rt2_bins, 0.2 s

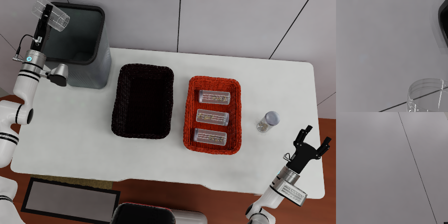R 390 -490 235, 79 -44 41, -40 -90 -19, 62. L 649 385 366, 100 -7 7, 9 33 -94, 59. Camera 111 -47 1110, 33 4 -94, 11 -99 0

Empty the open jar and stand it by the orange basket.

0 128 128 128 128 128 128 0 122 120 127 123 136 125 85
